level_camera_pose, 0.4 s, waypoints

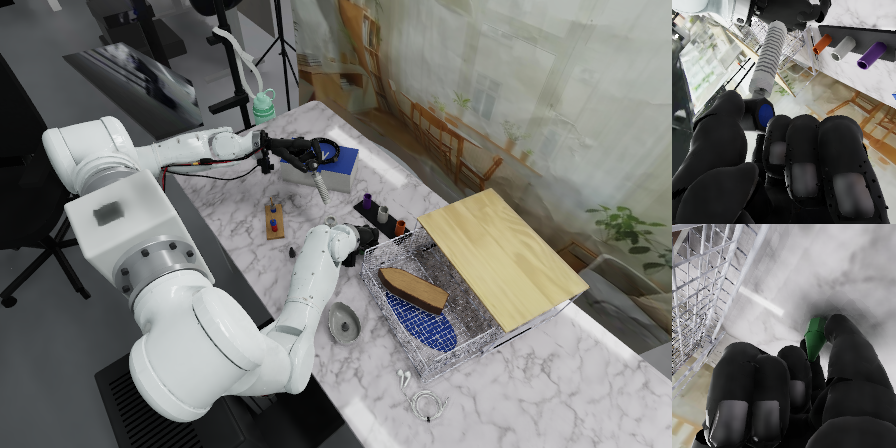R 78 949 617, -14 97 22, -84 0 -54, 16, tips 6 -128 191, 19 -145 184, 11 -119 114, 15 -111 103, 21 -115 96. L -66 704 727, 60 20 -78, 79 0 61, 27, tips -28 136 201, -20 163 200, -11 118 119, -7 114 105, 2 117 92. Camera 964, 0 80 60, 100 0 0
R519737404486597522416500446016t500500500i500500500m500500500r500500500l500500500 L483676432560520422579500561027t500500500i500500500m500500500r500500500l500500500

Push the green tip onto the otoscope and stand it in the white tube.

R518725405487597522416500446000 L484676432560520422579501561000t499500500i500501500
